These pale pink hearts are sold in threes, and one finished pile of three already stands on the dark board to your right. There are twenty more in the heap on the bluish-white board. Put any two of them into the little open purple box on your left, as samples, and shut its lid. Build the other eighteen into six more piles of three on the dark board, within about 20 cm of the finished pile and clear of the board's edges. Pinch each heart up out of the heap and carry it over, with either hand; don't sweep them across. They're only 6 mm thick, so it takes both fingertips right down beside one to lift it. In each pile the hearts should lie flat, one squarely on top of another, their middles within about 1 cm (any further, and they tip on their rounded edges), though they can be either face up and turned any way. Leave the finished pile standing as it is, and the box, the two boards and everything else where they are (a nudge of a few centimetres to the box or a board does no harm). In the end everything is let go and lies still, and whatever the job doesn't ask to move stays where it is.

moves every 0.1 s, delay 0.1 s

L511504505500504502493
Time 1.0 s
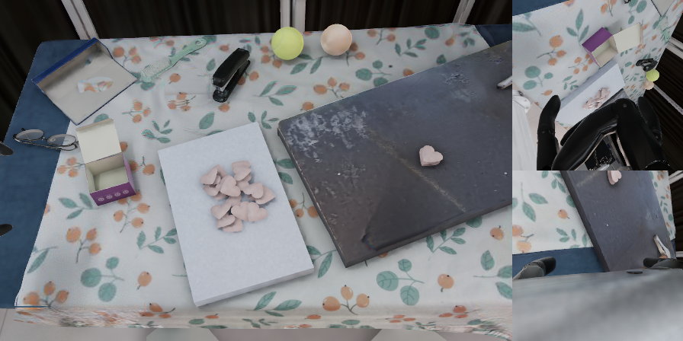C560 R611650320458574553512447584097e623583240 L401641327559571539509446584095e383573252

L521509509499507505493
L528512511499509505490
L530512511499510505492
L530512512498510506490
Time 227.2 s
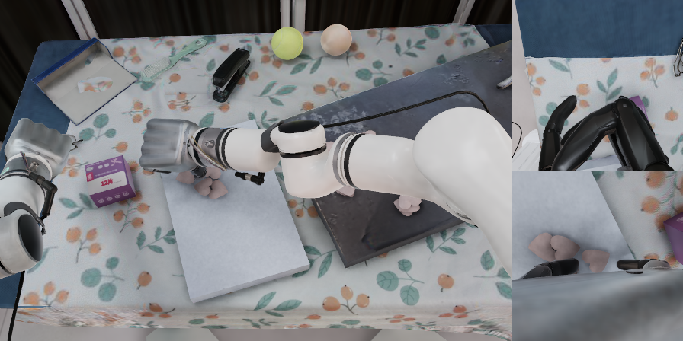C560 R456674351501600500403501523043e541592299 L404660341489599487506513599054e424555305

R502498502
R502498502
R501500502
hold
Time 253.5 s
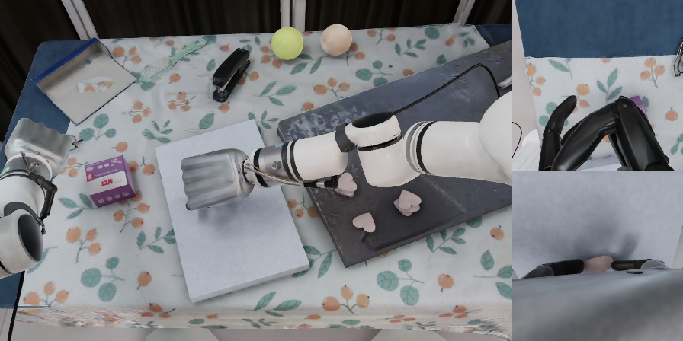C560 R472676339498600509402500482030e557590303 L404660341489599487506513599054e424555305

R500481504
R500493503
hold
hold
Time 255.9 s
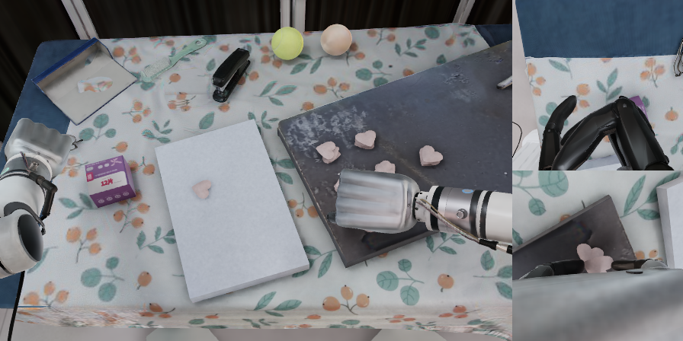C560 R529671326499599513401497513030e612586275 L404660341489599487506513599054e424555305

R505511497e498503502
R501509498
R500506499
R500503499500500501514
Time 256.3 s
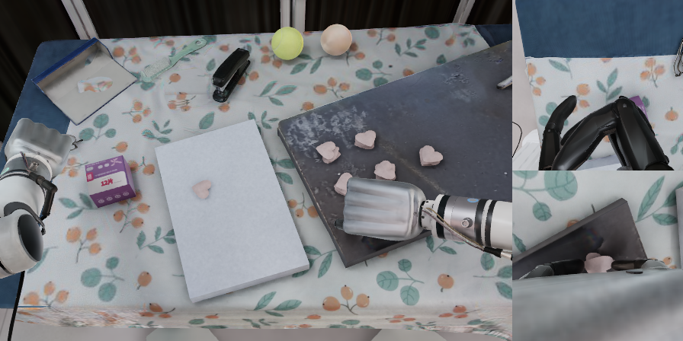C560 R531675325499599513401497513030e612587275 L404660341489599487506513599054e424555305

R501501500500500500507
hold
hold
hold
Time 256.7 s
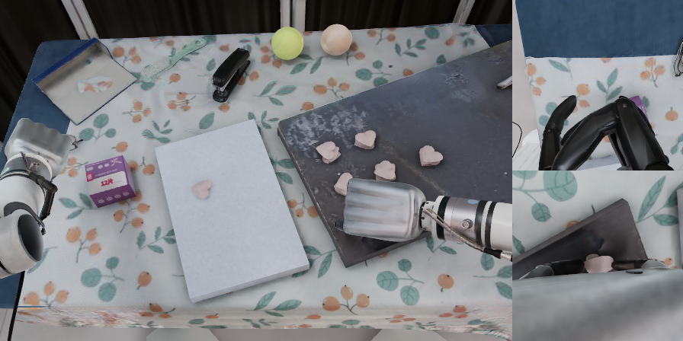C560 R531676325499599513401497514031e612588275 L404660341489599487506513599054e424555305

hold
R500499499500500500522
R500499499500500500522
R500492500500500500512
R501486501500500500505
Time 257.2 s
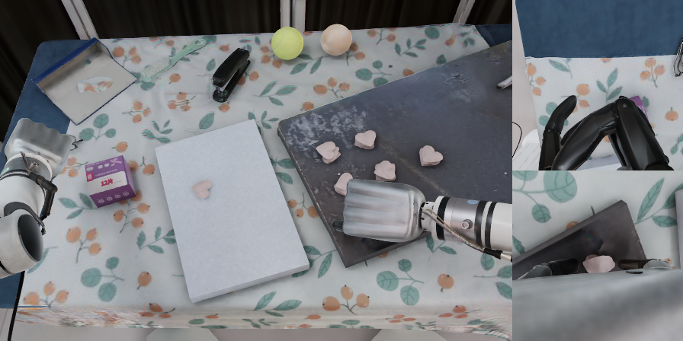C560 R531675325499599513401497513044e612587275 L404660341489599487506513599054e424555305

R500489502
R500497501
hold
hold
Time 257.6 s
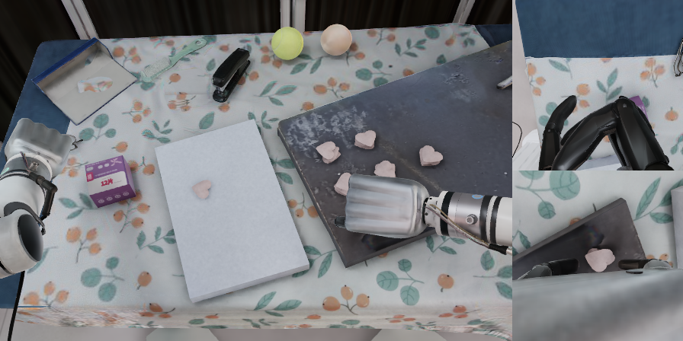C560 R532672325499599513401497513044e613585275 L404660341489599487506513599054e424555305

hold
R496491501
R493482502
R482484507501498500500
R473491510501497499500
R466497510500497500500
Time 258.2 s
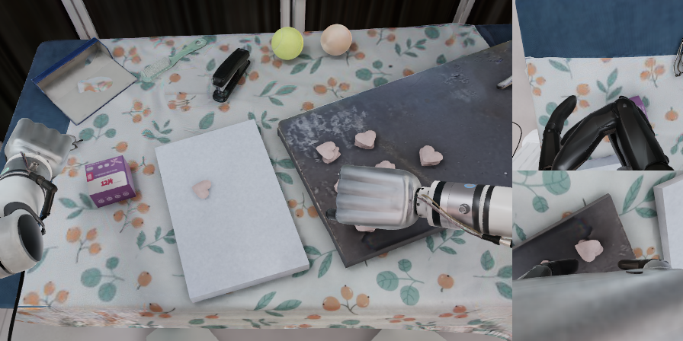C560 R527667327499599514401498512045e611583277 L404660341489599487506513599054e424555305

R465501509500497500500
R466503509500497500500
R465503509500497500500
R465503510500497500496
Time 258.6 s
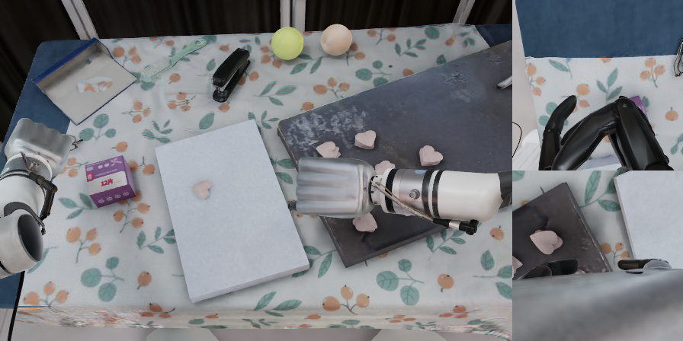C560 R513668331499599514400498507045e603586285 L404660341489599487506513599054e424555305

R465502509500497500500
R465502509500497500500
R465502509500497500500
R465502508501496499500
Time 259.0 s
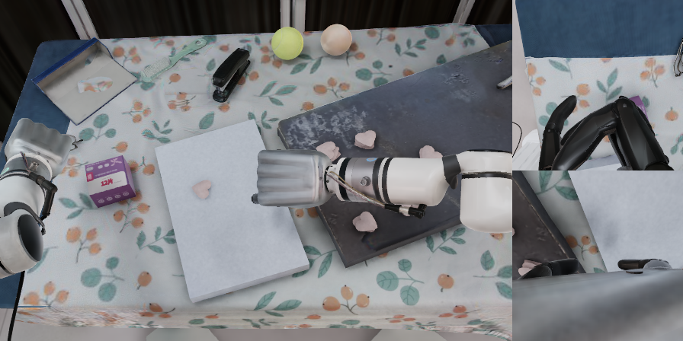C560 R499669336499599514400498504045e592589293 L404660341489599487506513599054e424555305

R465503507500496499500
R465503507500497500500
R465503508501497500500
R464503507500496500500
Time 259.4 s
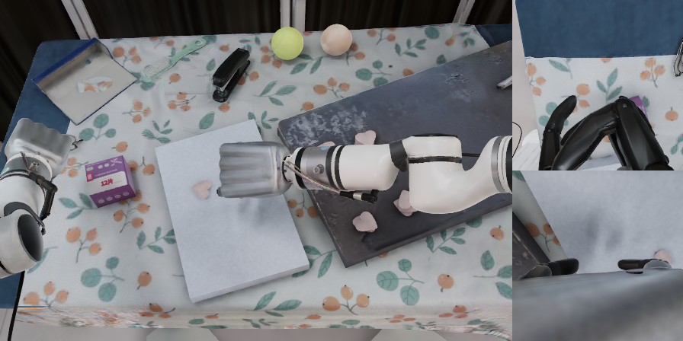C560 R485670341499599515400499500045e579589300 L404660341489599487506513599054e424555305

R466503507500496500500
R478501502501497500500
R482502501500497499500
R482503504
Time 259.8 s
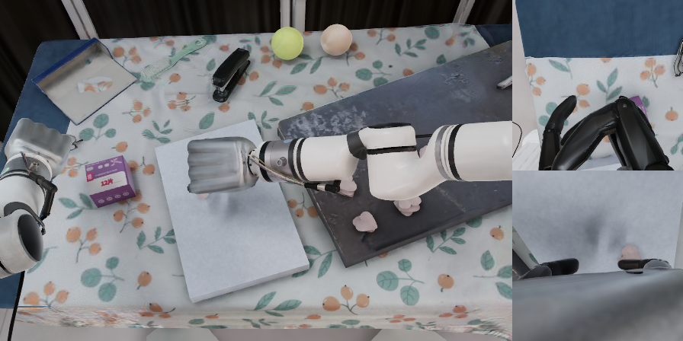C560 R474671344499599514400499496045e566588303 L404660341489599487506513599054e424555305

R481501503
R484503500500498500500
R488503502
R491503500
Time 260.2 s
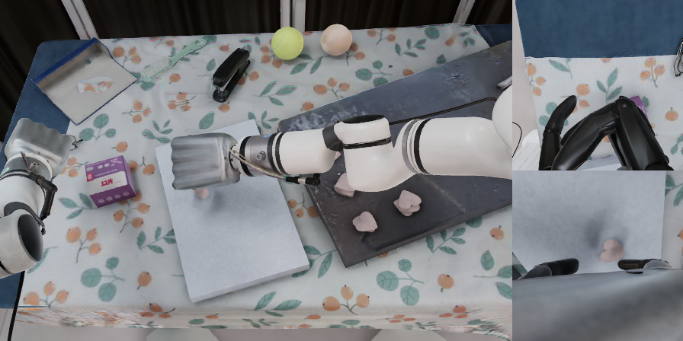C560 R468672346499599514400500495045e557588303 L404660341489599487506513599054e424555305

R492504500
R493504501
R493503500
R492503499
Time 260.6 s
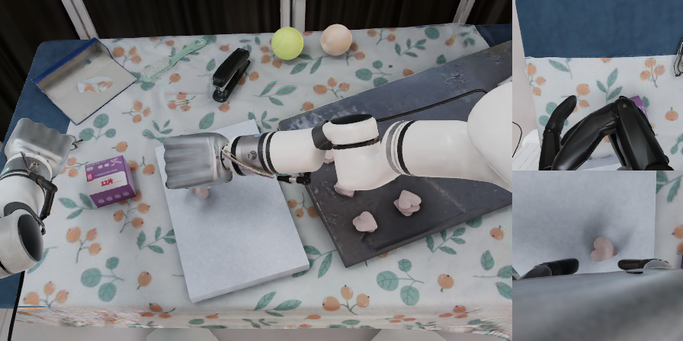C560 R465673347499599514400500495045e553589302 L404660341489599487506513599054e424555305

R494503499
R497502499
hold
hold
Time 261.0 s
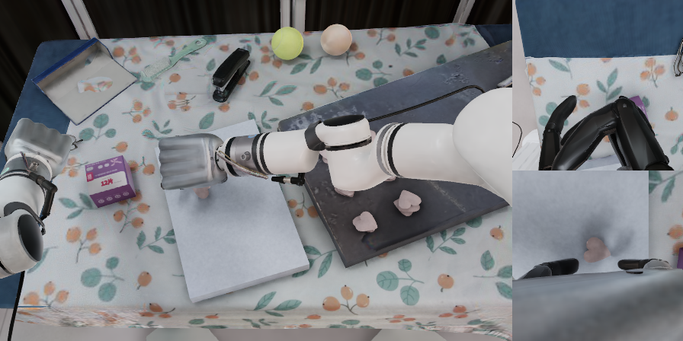C560 R463673347499599514400500494045e550590302 L404660341489599487506513599054e424555305

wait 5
R500505500501499500500
R500510499
R500511498
R501508499
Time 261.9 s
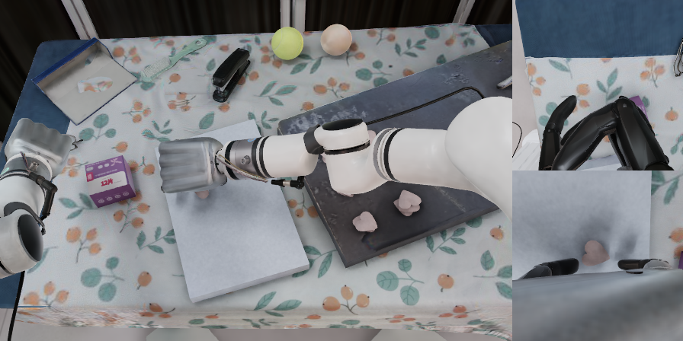C560 R463676347499599516400500493045e549592301 L404660341489599487506513599054e424555305

R501505500499500500485
R501504500499500500485
R500502500501500500482
R500500499500500500488
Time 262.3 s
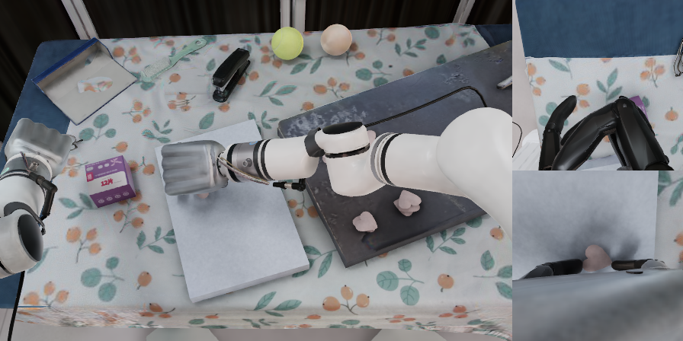C560 R463678347499599515400500493032e548594300 L404660341489599487506513599054e424555305

R500500500499500500491
R501500501500500500491
R500500500500500500491
R500496500
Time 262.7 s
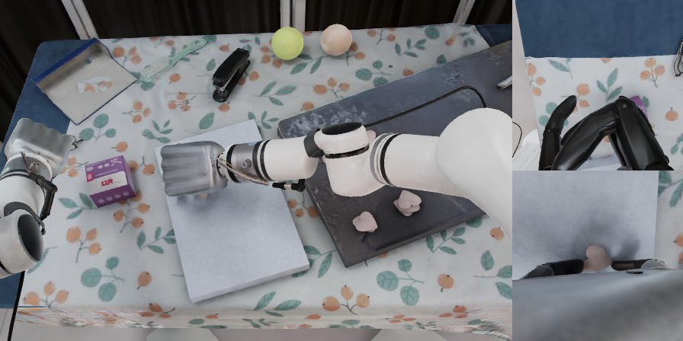C560 R463678346499599515400500493031e548594300 L404660341489599487506513599054e424555305

R501493501
R501483502
R500474502
R500481504
